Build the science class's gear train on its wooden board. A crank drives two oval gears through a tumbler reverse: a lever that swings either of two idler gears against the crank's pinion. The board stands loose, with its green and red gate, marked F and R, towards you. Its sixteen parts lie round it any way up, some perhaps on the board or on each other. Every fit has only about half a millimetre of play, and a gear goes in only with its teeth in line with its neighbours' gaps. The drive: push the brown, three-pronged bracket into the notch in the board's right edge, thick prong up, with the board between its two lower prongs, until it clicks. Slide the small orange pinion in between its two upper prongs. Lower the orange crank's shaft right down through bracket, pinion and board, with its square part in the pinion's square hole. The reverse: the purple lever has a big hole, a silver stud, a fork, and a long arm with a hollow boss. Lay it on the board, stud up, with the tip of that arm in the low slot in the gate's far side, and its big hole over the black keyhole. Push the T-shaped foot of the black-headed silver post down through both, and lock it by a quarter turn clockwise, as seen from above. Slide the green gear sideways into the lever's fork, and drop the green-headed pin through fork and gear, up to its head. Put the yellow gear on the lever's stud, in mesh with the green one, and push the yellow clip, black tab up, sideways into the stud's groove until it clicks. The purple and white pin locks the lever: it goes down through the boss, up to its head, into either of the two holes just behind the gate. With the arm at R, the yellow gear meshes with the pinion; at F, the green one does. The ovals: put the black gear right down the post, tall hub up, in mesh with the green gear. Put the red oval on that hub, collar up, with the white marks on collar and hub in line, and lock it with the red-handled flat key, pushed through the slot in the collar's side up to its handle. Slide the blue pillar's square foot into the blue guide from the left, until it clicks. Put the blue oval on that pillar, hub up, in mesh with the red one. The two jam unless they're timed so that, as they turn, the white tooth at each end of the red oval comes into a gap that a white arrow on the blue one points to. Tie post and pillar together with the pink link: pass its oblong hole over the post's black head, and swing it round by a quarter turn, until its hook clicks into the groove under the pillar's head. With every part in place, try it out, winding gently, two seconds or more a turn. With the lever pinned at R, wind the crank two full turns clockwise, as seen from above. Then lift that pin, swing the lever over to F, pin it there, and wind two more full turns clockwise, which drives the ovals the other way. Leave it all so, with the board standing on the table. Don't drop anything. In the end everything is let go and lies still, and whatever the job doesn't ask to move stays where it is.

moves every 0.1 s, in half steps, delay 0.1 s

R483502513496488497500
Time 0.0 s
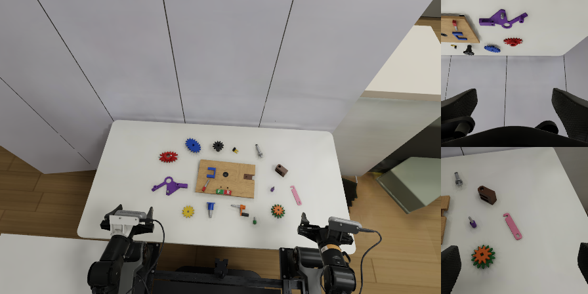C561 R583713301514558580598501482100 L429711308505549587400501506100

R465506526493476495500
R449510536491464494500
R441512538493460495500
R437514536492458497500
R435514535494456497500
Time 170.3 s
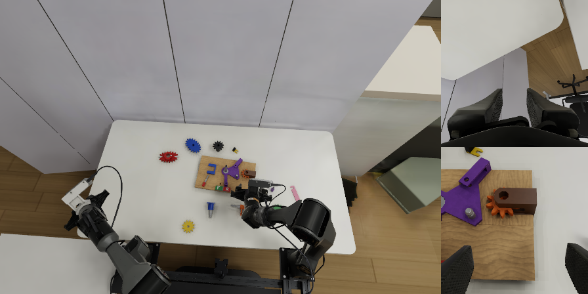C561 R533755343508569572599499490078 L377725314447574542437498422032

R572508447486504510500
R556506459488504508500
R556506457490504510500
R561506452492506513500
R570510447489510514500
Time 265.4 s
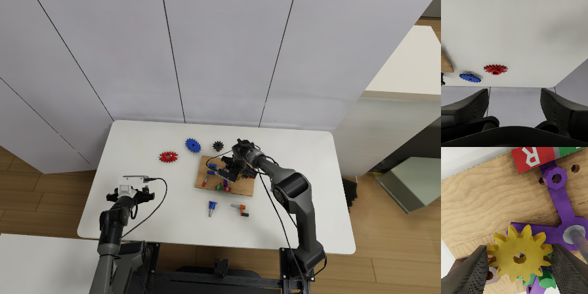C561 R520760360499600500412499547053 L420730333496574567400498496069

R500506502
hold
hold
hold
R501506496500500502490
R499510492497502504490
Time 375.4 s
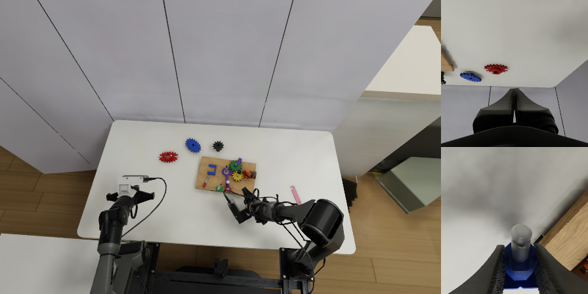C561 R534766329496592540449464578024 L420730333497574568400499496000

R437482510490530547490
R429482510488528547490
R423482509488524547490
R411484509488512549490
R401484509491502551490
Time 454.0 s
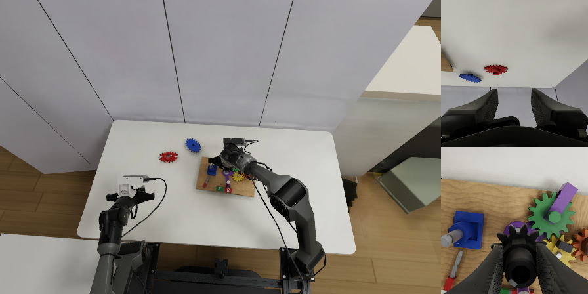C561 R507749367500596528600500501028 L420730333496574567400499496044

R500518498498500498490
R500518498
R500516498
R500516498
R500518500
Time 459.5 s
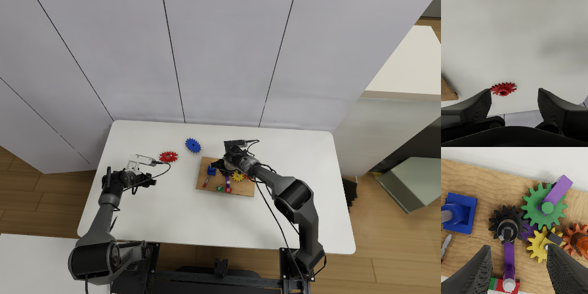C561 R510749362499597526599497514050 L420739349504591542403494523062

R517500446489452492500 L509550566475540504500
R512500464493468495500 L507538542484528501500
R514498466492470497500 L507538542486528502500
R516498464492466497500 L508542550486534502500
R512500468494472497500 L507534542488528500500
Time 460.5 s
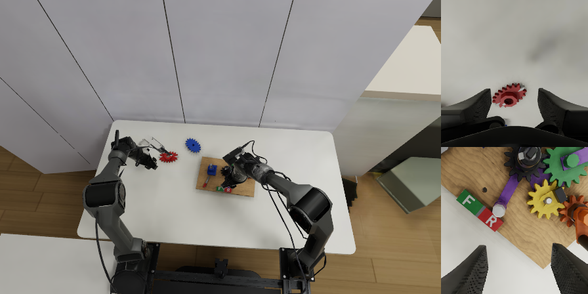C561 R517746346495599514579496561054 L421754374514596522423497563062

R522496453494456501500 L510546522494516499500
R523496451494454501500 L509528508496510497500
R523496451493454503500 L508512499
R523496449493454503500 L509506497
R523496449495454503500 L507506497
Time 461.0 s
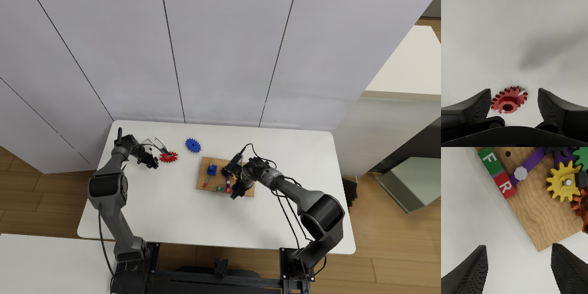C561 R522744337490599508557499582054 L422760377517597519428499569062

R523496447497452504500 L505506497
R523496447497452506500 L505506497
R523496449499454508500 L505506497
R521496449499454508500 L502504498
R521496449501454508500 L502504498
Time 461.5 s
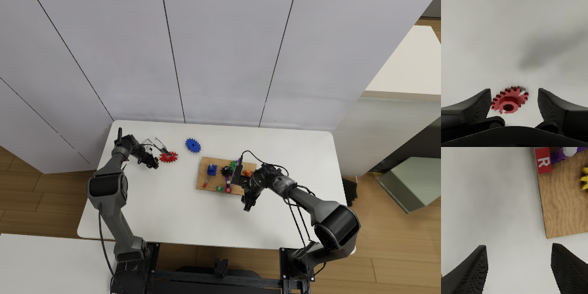C561 R528742327484599503527502596054 L422760377517597519428499570062

R512498464501470506500
R512498468501474506500
R511500469501476506500
R513500470501474506500
R508500477499480506500
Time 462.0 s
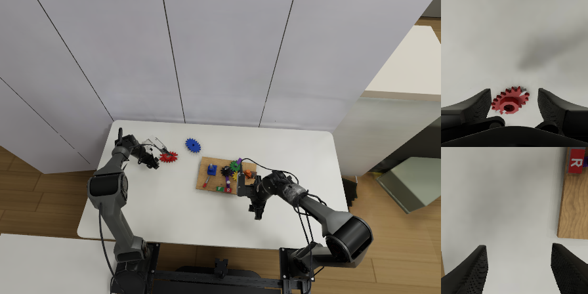C561 R531741320479598500504500600054 L422761377517597518428500570062

R505500481499484504500
R505502481499488504500
R508502479501488504500
R508502479501486504500
R505502481501486504500
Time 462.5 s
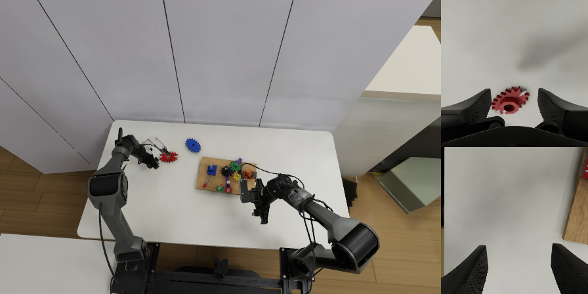C561 R533740316477597499492499600054 L422761377517597518428500570062

R505502485499490504500
R502502490499494504500
R499502494
R499504496
R498504498
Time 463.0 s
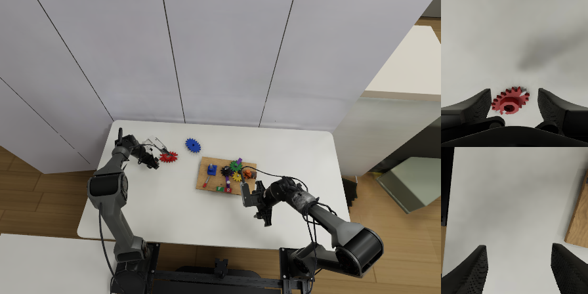C561 R534739315474597499485497599054 L422761377517597518428500570062

R498504498
R498504498
R498504498
hold
hold
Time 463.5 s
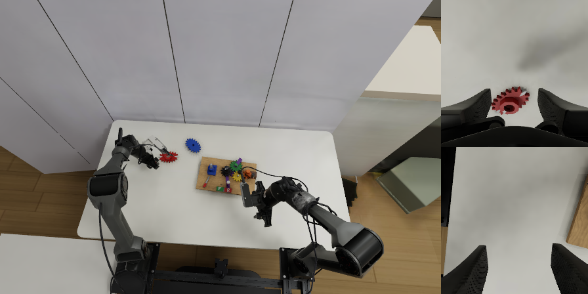C561 R534740314474597498485498599054 L422761377517597518428500570062

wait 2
L516502513
L532506526
L551506543
L558502555
L552500552
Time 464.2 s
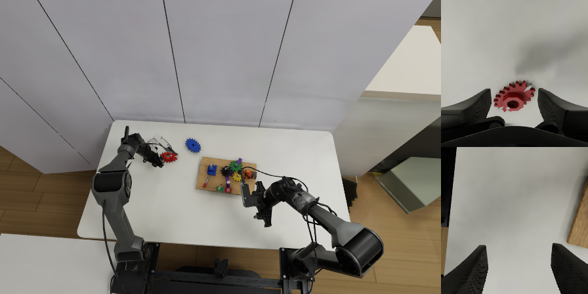C561 R534740314474597498485498599054 L428763380518597517429500571062

L540510539
L529518529
L521520522
L511518518
L503514517
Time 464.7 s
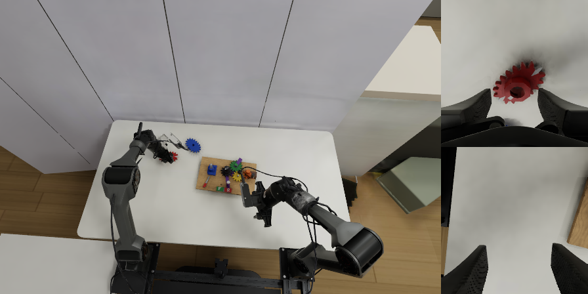C561 R534740314474597498485498599054 L437767386518597517429501570062

L500512514
L498510514
L500510512
L500508510
L500506510
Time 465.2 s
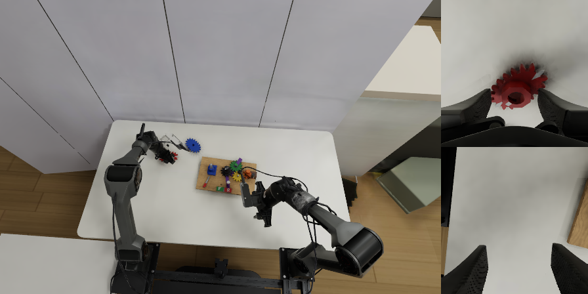C561 R534740314474597498485498599054 L437771387517597517429500570062

L500506510
L500502510
L501498508
L501498508
L501498508
L501498508502500500460
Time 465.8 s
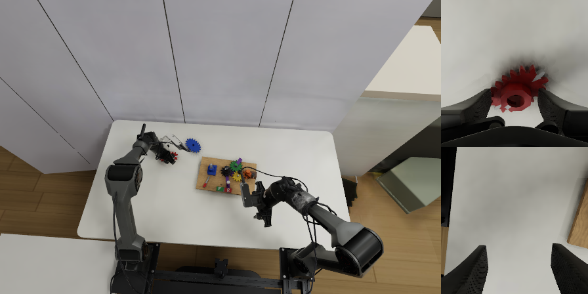C561 R534740314474597498485498599054 L437772388517597517429500570062

L501498508502500500460
L499498504502500500460
L498500502500500500463
L498500502500500500463
L500500502500500500463
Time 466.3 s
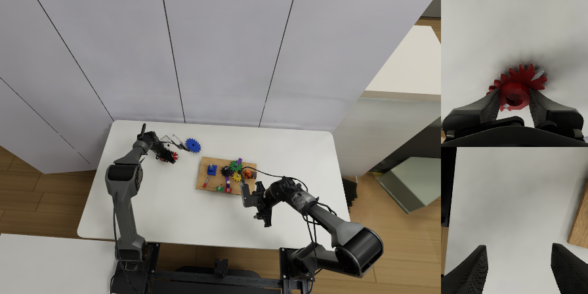C561 R534740314474597498485498599054 L437772389517597518429500570038

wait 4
L500476500
L500450498
L517434472500512502490
L533420449500524502490
L546438431500534502490
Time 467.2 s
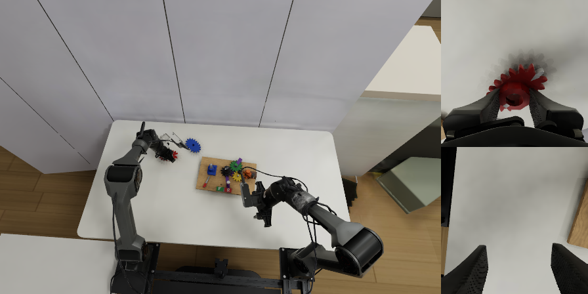C561 R534740314474597498485498599054 L438767388517597518430499572038

L552464420498540502490
L543482428498536502490
L545488429498536502490
L547486427500538500490
L543486436500532500490
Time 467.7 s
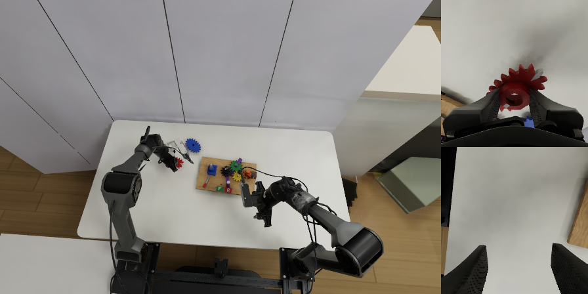C561 R534740314474597498485498599054 L447761374520597511450500587038

L543488436500534500490
L546488431502538500490
L538490442502532498490
L541492440502534498490
L543492438502538498490
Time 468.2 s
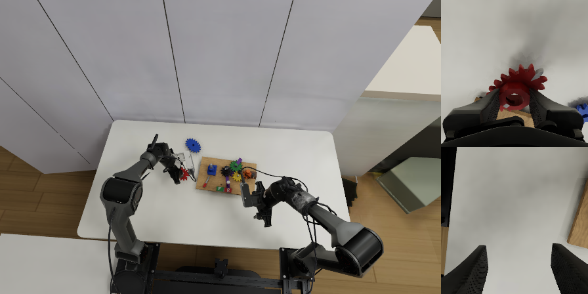C561 R534740314474597498485498599054 L456761361521598505473501596038

L535492449502530498490
L538494444502534498490
L543494436502538498490
L535494449502530498490
L536496445502534498490
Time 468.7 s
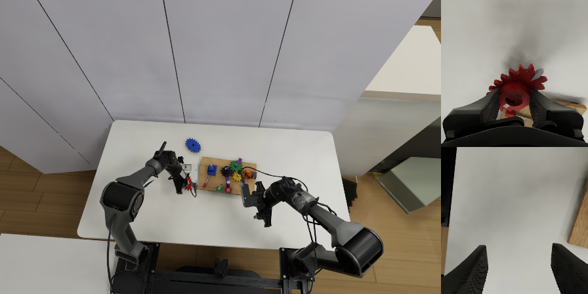C561 R534740314474597498485498599054 L464761350522597499498501600038

L539498440503538496490
L547502427503546496490
L548504423501550496490
L547506425500550498490
L545506427500550498490
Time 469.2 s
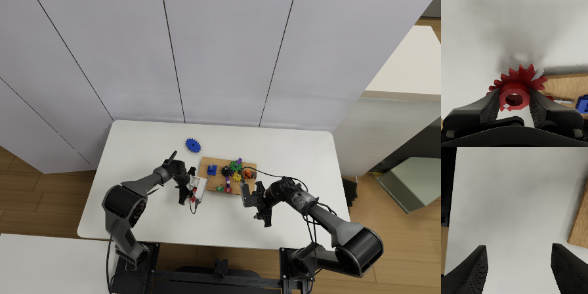C561 R534740314474597498485498599054 L473763337522597493527501596038

L542508430501546496490
L537506437501542496490
L529506448501534496490
L519512463500524498490
L511520473500516500490
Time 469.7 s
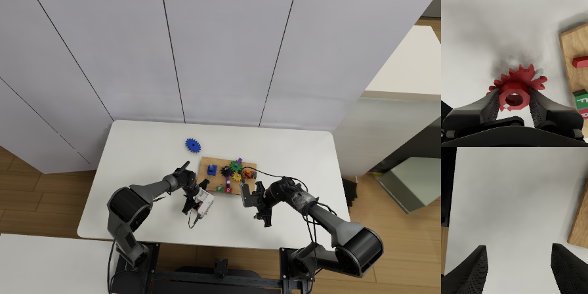C561 R534740314474597498485498599054 L481764325521597487555499584038

L506524479498510500490
L503522480498508500490
L503518482498508500490
L502518486
L500518488
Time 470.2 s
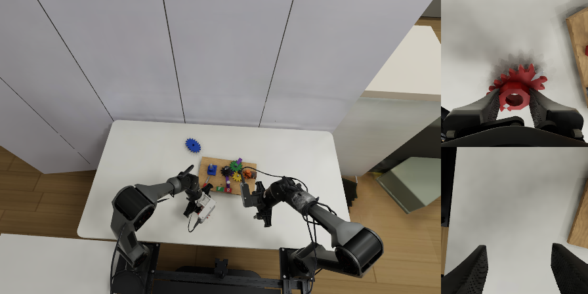C561 R534740314474597498485498599054 L483768323521597486561499579038

L500520490
L497514491
L497508491
L495504491
L496502489
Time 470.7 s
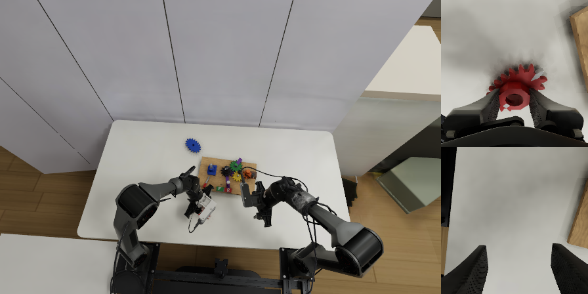C561 R534740314474597498485498599054 L484771323521597486561499579038

L496502489
L497500491500500500517
L499500496500500500517
L500498498500500500514
hold
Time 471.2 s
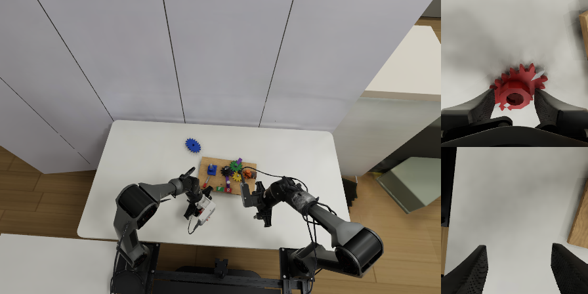C561 R534740314474597498485498599054 L483772322520597485561500579053

hold
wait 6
L498480502
L495462503
L481444507502488500500
L467436513502476502500
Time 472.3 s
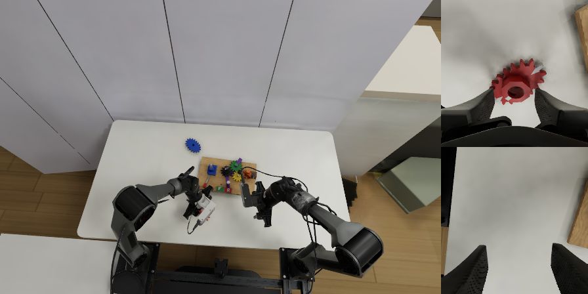C561 R534740314474597498485498599054 L483768321521597485562499579054

L457448515504462503500
L447466511501456504500
L444478509501452504500
L444480509502450502500
L445480511504450501500
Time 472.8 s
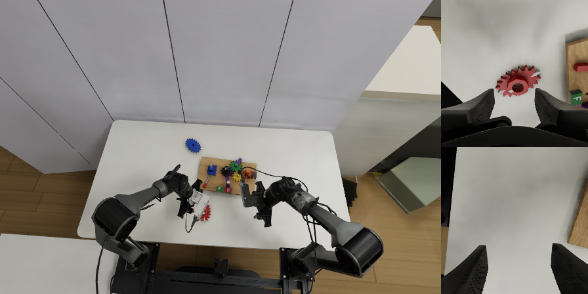C561 R534740314474597498485498599054 L475758323523597493540497592054

L449480514506450499500
L451480516507448497500
L451480516509448497500
L451480516509448495500
L451480516509450495500
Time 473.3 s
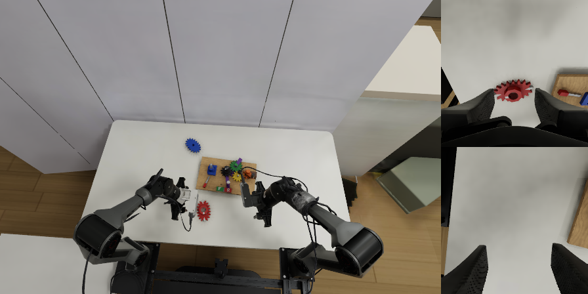C561 R534740314474597498485498599054 L465753324525597504507494600054

L453480516509450493500
L453480516511450494500
L452480518511450494500
L452480518512450492500
R477508504496498497500 L452480518512450492500
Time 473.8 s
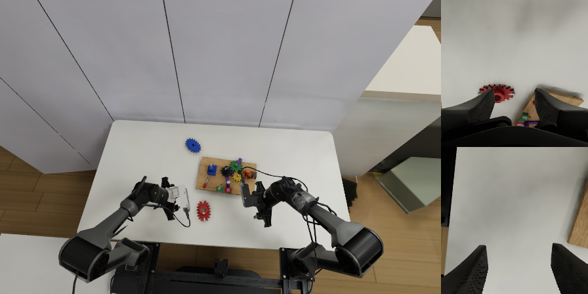C561 R534740314474597498485498599054 L456748326526595518473489596054

R452516508495494495500 L453480516512450490500
R429520514497494495500 L459482515512456492500
R415518520500494498500 L465484514512462492500
R413518522502494498500 L467486515509466493500
R436512519 L475490514509476495500
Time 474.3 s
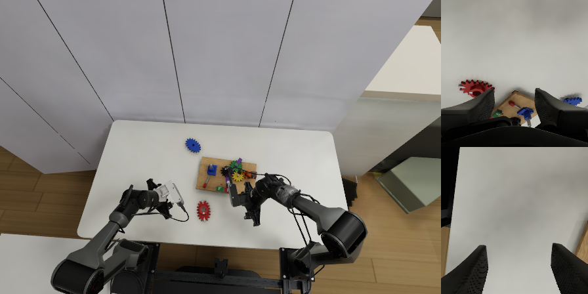C561 R523745314478597491482505598054 L448744327524592532446485583054

R436512519 L476490512509476495500
R428514520506498501500 L473488514509474495500
R415518522506500503500 L469486513509470493500
R431512521508500503500 L476488512509476495500
R431512521507502505500 L476488512509474495500
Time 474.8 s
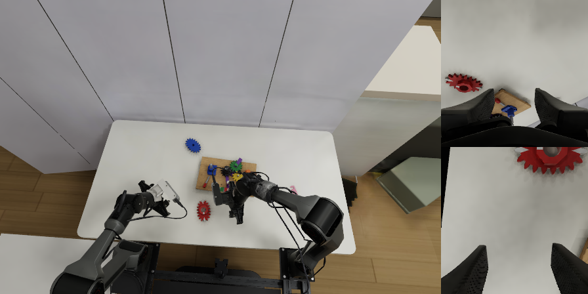C561 R509749317479597491481505598054 L444742328522589539432484572054

R423512521507502505500 L471488513509472493500
R413516522507502505500 L467486515510470492500
R430510518507502505500 L475488514509476493500
R430512518507504505500 L474486512510472492500
R424516519509504508500 L469482513512466490500
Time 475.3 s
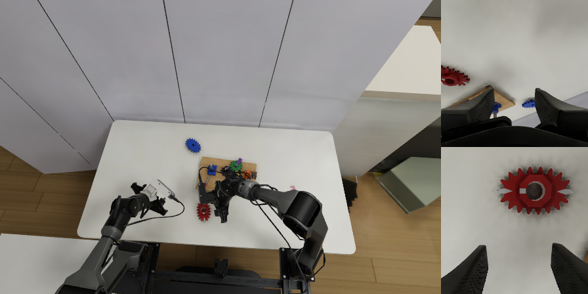C561 R496754319478597493483504599054 L439740329518587546421484560054

R430514518509504508500 L469484513512468492500
R449516515507502507500 L463482514512464490500
R463520514507502505500 L457478515514460490500
R476512512507500505500 L453474516514454488500
R480502509505500505500 L451474516517454487500
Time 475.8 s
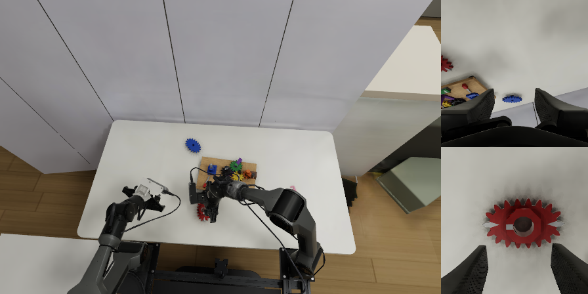C561 R486760321476597495486502599054 L433737330512582555409487539054

R486492508505498505500 L463482514512466490500
R488490508505498505500 L467482513512472492500
R488490508505498505500 L469482513512472490500
R489490506506500503500 L467480513512472492500
R491490507 L476484512509478493500
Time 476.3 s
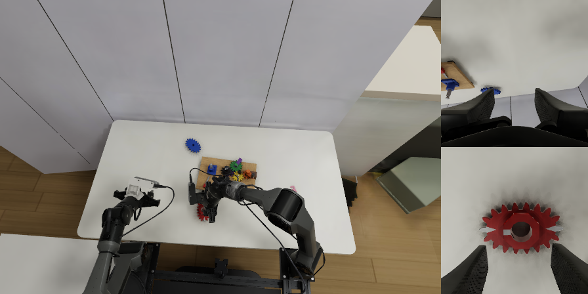C561 R485761321475597496486501599054 L426734331504578562402492517054

R493492505 L478486510509480493500
R497494504 L478486510509480495500
R498496502 L476486510509480495500
L476486510509480493500
L476486510509482495500
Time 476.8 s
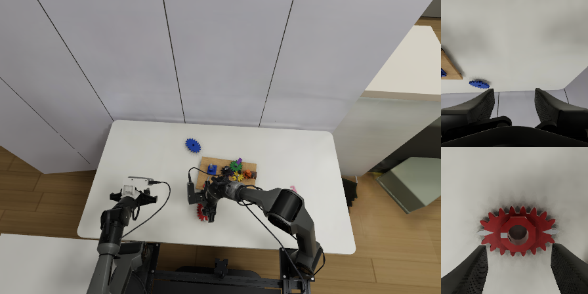C561 R484760322475597497486499599054 L423732332500576565400496504054

L482488509507486495500
L488490508505490497500
L490492508504494499500
L492492509504496499500
L492492509504496501500
